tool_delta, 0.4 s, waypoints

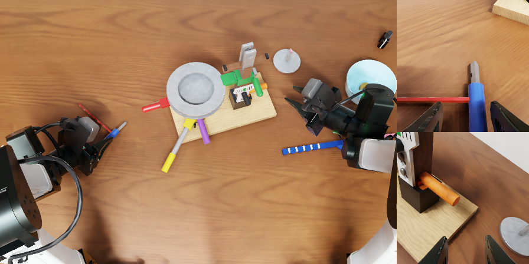R 215 817 375, -71 33 63, 57 -25 78, 27. L -226 874 298, 59 48 65, 75 -3 -66, 37. Camera 898, 0 94 33, 100 0 0

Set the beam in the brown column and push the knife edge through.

R500500500500499499501 L492506504499497496499
